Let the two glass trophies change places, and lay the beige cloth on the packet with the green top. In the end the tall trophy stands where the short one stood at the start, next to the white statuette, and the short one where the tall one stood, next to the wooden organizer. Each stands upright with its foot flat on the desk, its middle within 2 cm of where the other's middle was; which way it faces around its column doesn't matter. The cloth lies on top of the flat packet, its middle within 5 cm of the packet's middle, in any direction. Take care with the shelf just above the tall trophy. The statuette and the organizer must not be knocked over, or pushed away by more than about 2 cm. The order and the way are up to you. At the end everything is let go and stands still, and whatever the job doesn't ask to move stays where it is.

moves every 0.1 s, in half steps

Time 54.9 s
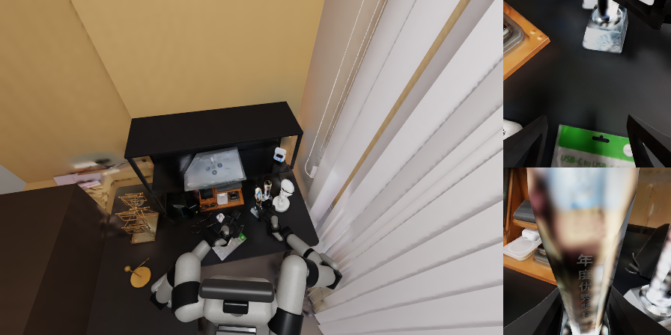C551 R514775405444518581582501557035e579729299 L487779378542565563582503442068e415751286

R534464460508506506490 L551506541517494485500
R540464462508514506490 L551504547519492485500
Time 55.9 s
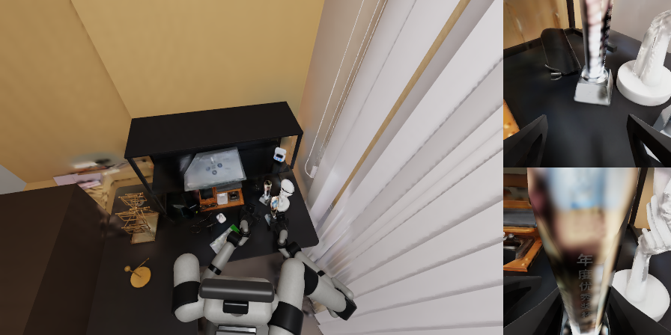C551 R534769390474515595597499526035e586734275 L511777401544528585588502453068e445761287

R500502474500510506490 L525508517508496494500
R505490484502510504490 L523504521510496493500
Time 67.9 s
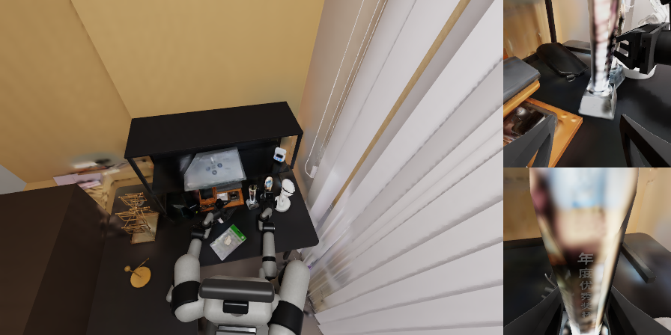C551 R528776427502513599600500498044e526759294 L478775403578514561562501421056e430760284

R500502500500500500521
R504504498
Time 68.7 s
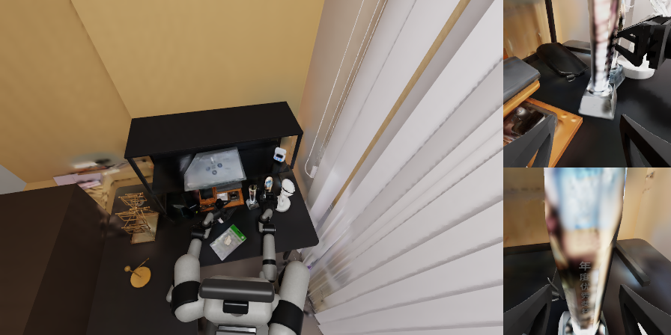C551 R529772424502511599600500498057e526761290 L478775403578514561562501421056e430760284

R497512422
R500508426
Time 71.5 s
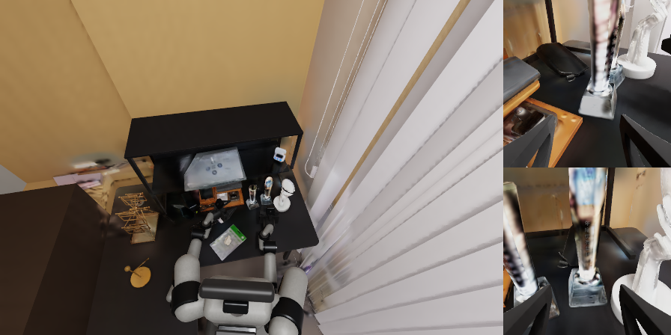C551 R528769400501513599600501499057e526764266 L478775403578514561562501421056e430760284

hold
hold
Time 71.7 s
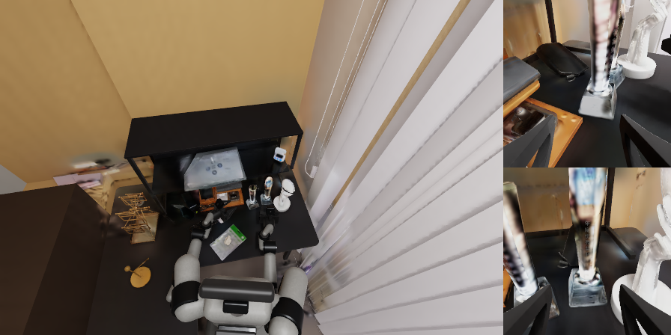C551 R528769400501513599600501499057e526764266 L478775403578514561562501421056e430760284

hold
hold
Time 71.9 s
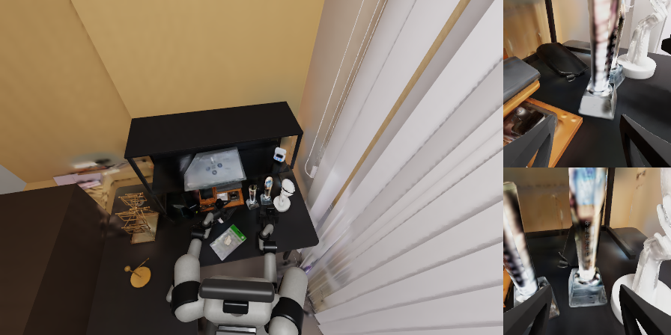C551 R528769400501513599600501499057e526764266 L478775403578514561562501421056e430760284

done
